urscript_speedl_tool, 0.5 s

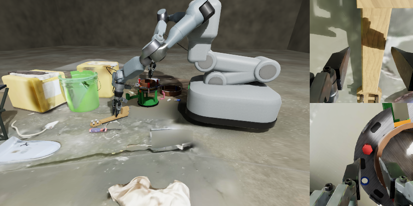R -42 331 1303, -21 97 -13, -44 2 90, 26. L -305 565 1070, -22 96 -15, 60 1 -80, 52. Camera 603, 0 40 92, 100 0 0

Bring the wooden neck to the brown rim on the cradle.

speedl(in_tool([0.000, -0.001, 0.000, 0.00, 0.00, 0.00]), a=5) # right
rq_move(191) # right
speedl(in_tool([0.001, 0.000, 0.023, 0.01, 0.00, 0.00]), a=5) # left
rq_move(255) # left
